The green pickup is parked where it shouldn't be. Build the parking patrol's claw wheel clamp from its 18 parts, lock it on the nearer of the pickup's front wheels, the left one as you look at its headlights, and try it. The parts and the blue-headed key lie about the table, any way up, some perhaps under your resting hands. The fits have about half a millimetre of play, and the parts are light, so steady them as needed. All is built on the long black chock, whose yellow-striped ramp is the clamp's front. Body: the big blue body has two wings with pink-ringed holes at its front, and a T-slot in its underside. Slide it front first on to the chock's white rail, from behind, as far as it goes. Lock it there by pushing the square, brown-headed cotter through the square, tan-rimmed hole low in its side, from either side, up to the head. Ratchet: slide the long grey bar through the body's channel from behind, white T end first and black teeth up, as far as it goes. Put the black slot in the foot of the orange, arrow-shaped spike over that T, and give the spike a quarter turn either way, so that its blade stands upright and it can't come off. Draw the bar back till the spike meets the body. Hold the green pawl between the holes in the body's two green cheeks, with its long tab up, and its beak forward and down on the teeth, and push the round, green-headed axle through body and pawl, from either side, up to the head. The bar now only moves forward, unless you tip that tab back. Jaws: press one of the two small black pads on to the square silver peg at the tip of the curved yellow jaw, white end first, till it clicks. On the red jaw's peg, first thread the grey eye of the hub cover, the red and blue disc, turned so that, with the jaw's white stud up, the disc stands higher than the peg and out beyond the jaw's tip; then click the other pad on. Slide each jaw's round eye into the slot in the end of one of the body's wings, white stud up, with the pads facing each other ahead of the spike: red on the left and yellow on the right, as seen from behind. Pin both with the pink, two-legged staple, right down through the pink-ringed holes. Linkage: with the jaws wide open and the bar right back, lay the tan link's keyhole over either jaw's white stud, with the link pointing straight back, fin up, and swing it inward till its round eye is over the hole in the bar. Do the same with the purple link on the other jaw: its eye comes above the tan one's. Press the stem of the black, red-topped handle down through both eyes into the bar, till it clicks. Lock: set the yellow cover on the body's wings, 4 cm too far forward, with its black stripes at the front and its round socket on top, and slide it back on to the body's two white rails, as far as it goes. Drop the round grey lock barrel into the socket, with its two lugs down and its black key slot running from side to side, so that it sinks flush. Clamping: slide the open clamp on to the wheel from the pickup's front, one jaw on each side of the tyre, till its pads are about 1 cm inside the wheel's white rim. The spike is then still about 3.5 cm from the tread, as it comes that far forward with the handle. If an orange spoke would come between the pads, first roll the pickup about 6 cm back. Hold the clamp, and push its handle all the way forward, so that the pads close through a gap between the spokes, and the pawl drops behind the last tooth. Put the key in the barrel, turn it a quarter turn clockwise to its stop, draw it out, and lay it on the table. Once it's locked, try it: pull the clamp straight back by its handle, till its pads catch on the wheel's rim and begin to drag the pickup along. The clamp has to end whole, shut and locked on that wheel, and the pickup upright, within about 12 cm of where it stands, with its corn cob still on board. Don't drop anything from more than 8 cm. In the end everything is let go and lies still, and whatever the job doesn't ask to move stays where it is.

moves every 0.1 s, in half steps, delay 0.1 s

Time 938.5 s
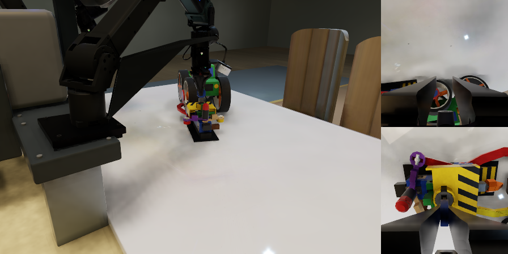C522 R508565483502600501486499599009 L424544517533590527476481595023

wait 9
R498504499
R500506500
R500504500
hold
hold
hold
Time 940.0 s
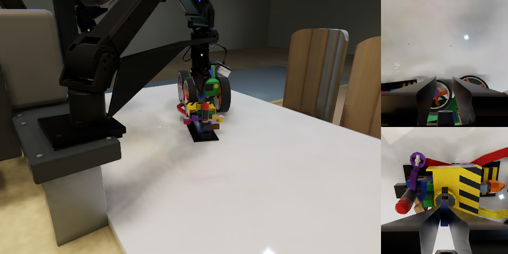C522 R508566483502600501486499599009 L424544517533590527476481595023

R499502502
R500506500
R500506500
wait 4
R500502500
R500504500
hold
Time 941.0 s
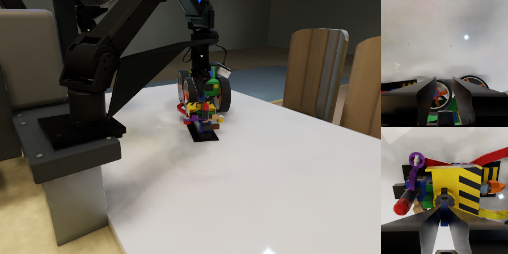C522 R508567483502600501486499599009 L424544517533590527476481595023

hold
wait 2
R500506500
R500512500
R500510500
R499510502
